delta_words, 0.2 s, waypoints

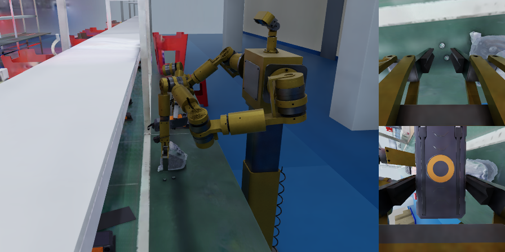R -74 542 1513, -6 61 -79, -14 78 61, 85. L -108 681 1342, 0 100 1, -2 -1 100, 36. Camera 760, 0 34 94, 100 0 0

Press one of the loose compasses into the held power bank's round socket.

R left 6 down 5 away 5 tipnear 3 cw 4 tipright 3 close 19 L right 3 down 29 tipaway 0
